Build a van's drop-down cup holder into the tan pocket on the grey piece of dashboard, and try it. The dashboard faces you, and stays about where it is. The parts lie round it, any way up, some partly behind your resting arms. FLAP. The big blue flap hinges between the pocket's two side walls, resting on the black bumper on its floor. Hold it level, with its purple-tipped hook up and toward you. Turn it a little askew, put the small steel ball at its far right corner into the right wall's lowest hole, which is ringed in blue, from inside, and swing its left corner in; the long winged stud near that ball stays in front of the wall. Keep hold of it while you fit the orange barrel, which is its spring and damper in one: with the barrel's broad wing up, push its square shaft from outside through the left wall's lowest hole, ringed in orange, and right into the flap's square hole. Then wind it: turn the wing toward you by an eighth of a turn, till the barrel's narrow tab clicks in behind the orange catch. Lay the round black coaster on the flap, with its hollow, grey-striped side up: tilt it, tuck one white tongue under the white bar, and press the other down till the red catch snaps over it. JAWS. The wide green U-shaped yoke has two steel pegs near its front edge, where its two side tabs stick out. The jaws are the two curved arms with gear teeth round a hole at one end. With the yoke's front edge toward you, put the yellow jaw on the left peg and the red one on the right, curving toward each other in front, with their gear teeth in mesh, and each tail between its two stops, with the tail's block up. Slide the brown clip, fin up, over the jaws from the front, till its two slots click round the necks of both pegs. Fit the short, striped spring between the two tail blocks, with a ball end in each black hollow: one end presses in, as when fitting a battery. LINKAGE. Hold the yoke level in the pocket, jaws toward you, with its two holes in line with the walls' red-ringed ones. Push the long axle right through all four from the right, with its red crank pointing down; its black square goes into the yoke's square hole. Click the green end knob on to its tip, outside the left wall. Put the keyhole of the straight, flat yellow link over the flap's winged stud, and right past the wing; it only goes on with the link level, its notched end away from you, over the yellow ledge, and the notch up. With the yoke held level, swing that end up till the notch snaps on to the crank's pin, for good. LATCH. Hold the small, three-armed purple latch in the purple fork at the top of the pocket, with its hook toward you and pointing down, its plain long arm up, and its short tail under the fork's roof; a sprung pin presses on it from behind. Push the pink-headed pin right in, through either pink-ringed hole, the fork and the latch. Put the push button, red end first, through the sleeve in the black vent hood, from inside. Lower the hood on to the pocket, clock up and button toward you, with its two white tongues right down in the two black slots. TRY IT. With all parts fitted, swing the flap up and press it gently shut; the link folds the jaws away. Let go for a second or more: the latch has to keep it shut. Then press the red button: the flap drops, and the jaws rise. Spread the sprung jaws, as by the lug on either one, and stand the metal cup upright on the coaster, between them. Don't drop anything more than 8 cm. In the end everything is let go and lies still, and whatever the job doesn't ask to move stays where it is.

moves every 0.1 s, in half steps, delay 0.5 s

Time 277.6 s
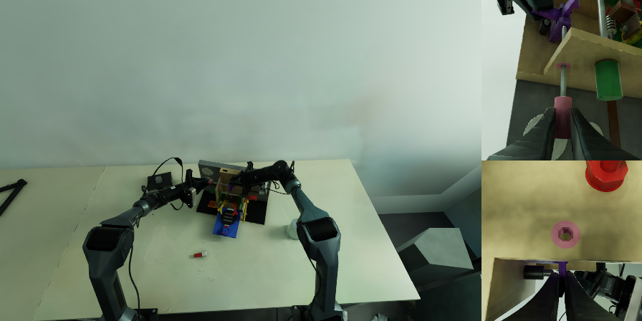C549 R491683379418555517481502402005 L464689385579525556494594466014

hold
hold
hold
L500500500
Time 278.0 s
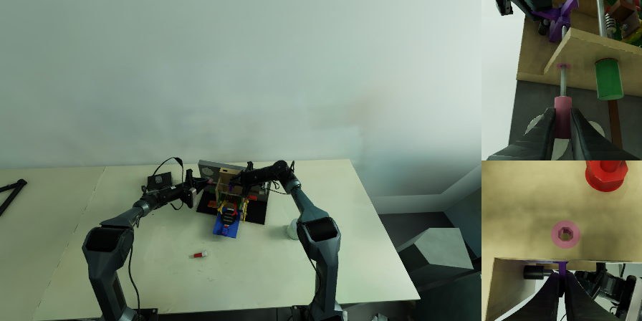C549 R491683379418555517481502402005 L464689385579526556493594467014

L502500500
L506498495
L511496493500502498490
L515496490
L519494488
L521492486502506498490
L522490484502506498490
L526490481502508498490
L532490479502510496490
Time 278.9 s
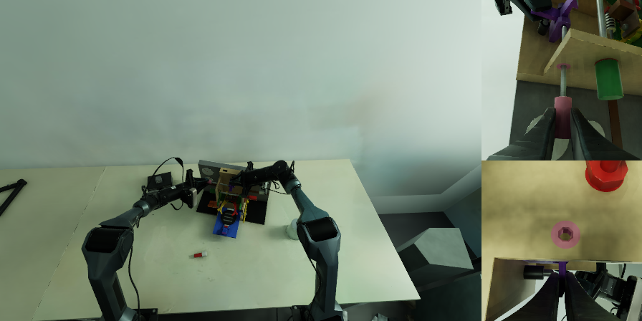C549 R491683379418555517481502402005 L465689384578526557492594467014

L536488476504512496490
L538488476504512496490
L540488474504514496490
L541488472504514496490
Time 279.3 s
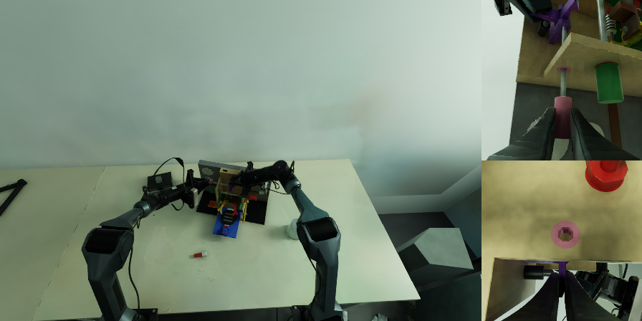C549 R491683379418555517481502402005 L465689384577527558492594466014

L545488469503516494490
L553486466503518494490
L557486464503518494490
L558486462503520494490
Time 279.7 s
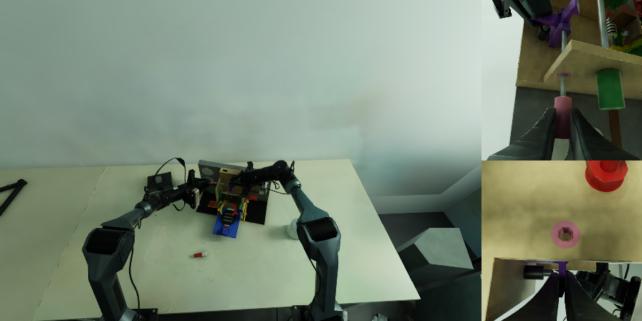C549 R491683379418555517481502402005 L467689384577527558492594467014

L555484464503518494490
L554484462505518493490
L556484462505520493490
L558484460505520493490
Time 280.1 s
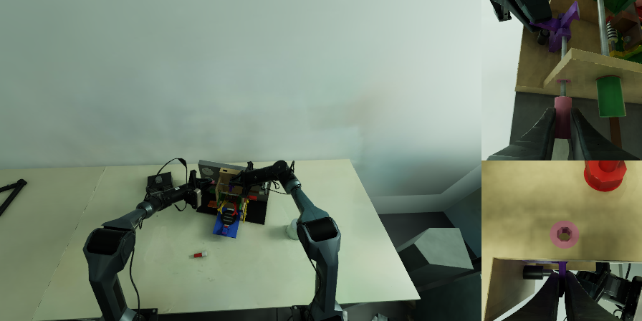C549 R491683379418555516481502402005 L469689383578527557492594466014

L556484460505518493490
L560484460505518493490
L560484460503520494490
L558484462504520496490
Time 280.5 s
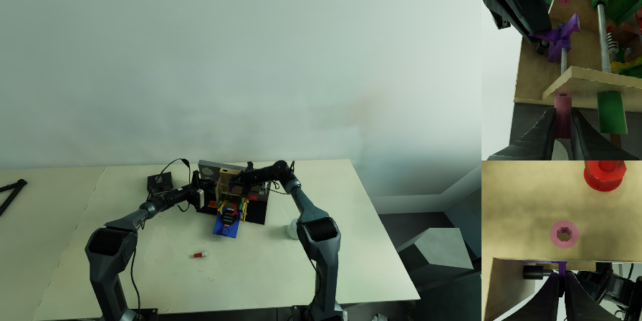C549 R491683379418555516481502402005 L471689383578527557493594466014

L558484462503522494490
L558484460503522494490
L553484464504520496490
L549486469504518496490
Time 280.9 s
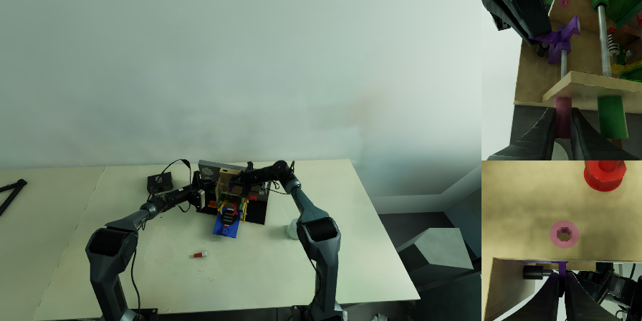C549 R491683379418555516481502402005 L472689383577526558493594467014

L542488474502516496490
L536490478502514496490
L530492483502510496490
L532492481502512496490
L527494485502510498490
L521496490500508498490
L517496492500506498490
L514498495
L510498497500504498490
L506500501500502500490
L502502504
L502500504
L502500502
L502502502
L504502502
L504500502
L502502502
hold
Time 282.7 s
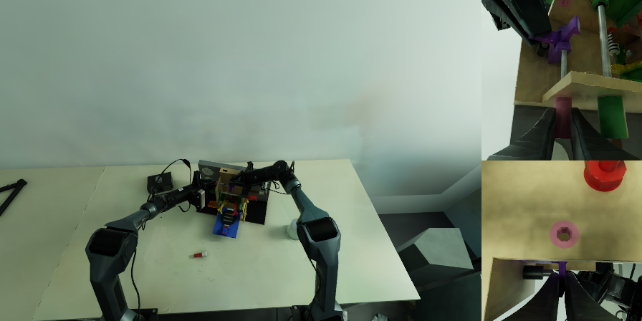C549 R491683379418555516481502402005 L472689383577526558493594467014

hold
hold
hold
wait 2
R500500502502500500514 L502500502500498500514
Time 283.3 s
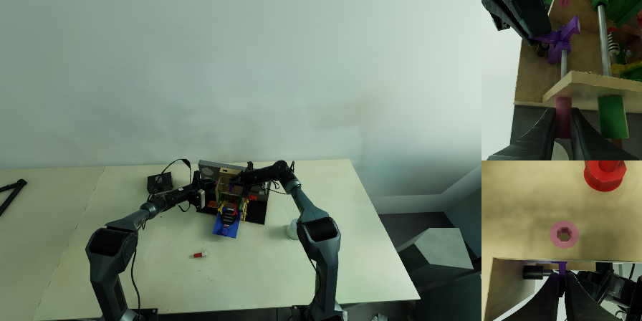C549 R491683379418555516481502402005 L472689383577526557492594467014

R500500500500500500508 L502500502500498500512
L502500500500498500508
R489508495 L502496500
R489510495 L502494498
R489508495 L500494498
R489508495 L500496498
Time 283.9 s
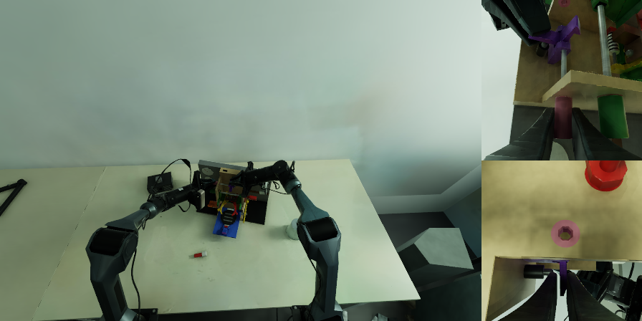C549 R491682379418555517481503402011 L472689383577527557492594467020

R492508497
R494508499
R504486498 L484492486
R512464497 L469488473
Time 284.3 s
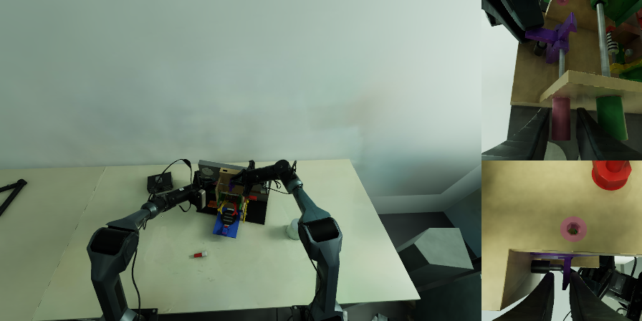C549 R492682380419555518480504402013 L472689383577527558493594467025

R515446490504496498520 L453480473496496498515
R518432484510492495520 L437474478494494497514
R512450477519484490510 L440486506485482491507
R503476472525478485500 L447500532479474488500
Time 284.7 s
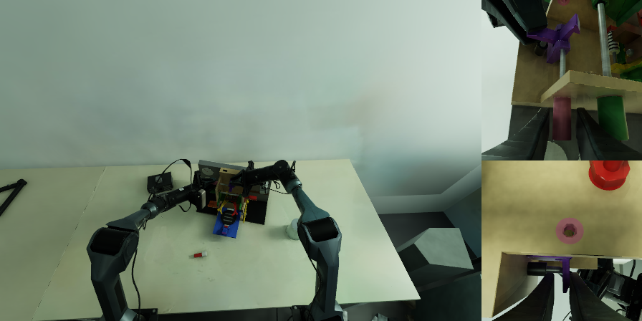C549 R491682379419555518481503402013 L472689383577527558493594467025

R495498466528472481500 L449514548474466485500
R488508465532468479500 L446514558474462485500
R484510459532466479500 L440516561474460483500
R486512459532466479500 L438520561474460481500
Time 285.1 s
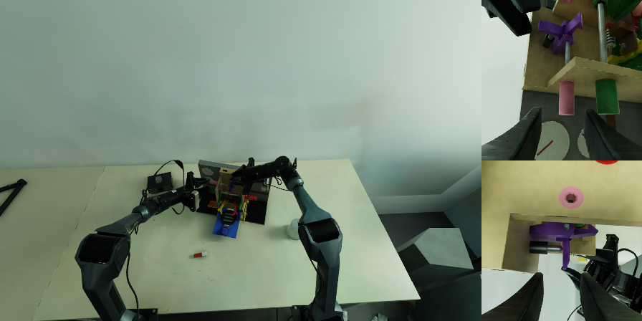C549 R492675378419557517484507402032 L464685380574527561496593464039

R488512461530466479500 L436522557474458479500
R488512463532464479500 L435522555474458479500
R488512465532464479500 L435522551476458478500
R488512465532464479500 L435520549476458478500
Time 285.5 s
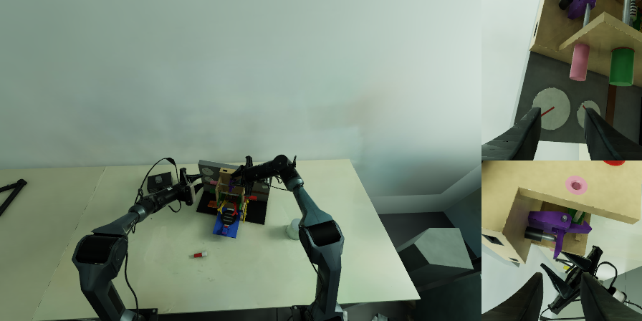C549 R491676374423562515500524403032 L456687387564531570510587452039

R488512465532464481500 L434522545477458476500
R489512467532464481500 L434522543477458476500
R489512467532464483500 L434524539479458474500
R489512469532464483500 L433524535479458474500
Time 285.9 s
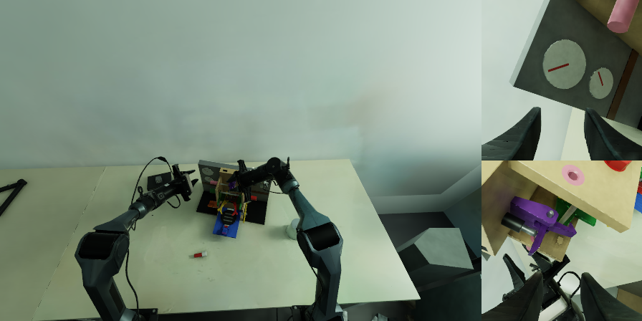C549 R488678369428569511522538410032 L447690395550536579530578445039

R489510469532464483500 L433524531479458474500
R489510471532462483500 L431524531479458474500
R489510469532462483500 L432524527481456474500
R489512469534460482500 L432526523483456474500
